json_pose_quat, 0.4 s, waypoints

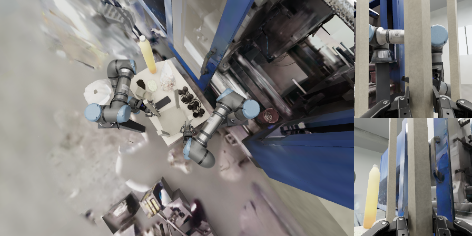R -37 -118 996, 94 1 34, 0 -100 2, 34. L 47 136 1005, -48 -85 22, -88 48 -5, 36. Camera -197 -26 2188, 17 0 -99, -2 -100 0
{"right": {"position": [-0.037, -0.118, 0.996], "rotation": [0.007, 0.575, 0.008, 0.818], "gripper": 0.034}, "left": {"position": [0.047, 0.136, 1.005], "rotation": [0.663, 0.302, -0.547, 0.412], "gripper": 0.036}}

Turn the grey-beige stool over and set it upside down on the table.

{"right": {"position": [-0.025, -0.119, 0.983], "rotation": [-0.002, 0.575, 0.007, 0.818], "gripper": 0.000}, "left": {"position": [0.052, 0.139, 0.995], "rotation": [0.666, 0.317, -0.538, 0.409], "gripper": 0.000}}
